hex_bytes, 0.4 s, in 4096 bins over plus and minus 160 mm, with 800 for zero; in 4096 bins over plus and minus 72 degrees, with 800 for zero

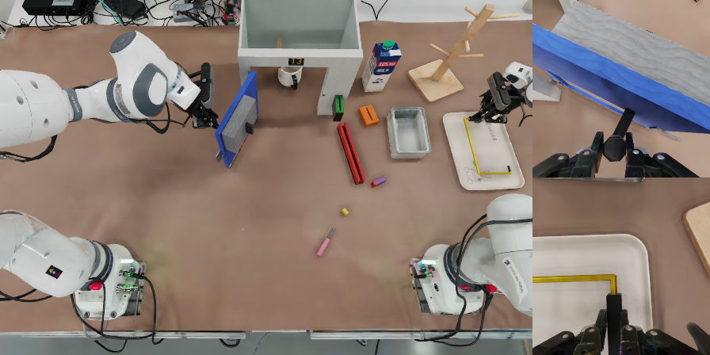R 759 992 605, -23 97 0, -5 -1 100, 16. L -169 833 500, 40 92 0, 5 -2 -100, 23. Camera 1043, -1 94 35, 100 1 0

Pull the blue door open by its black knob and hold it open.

800800800800800800FF57B27A97DF8107F0802FFF
